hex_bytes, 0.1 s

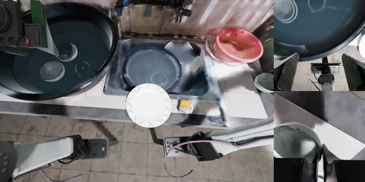R 650 463 200, 25 91 32, 38 21 -90, 6. L -275 247 228, 0 89 46, 100 -1 2, 87. Camera 752, 1 92 39, 100 -2 0

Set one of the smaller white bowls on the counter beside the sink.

7FE8128278038057F8FFF800800800800800800000
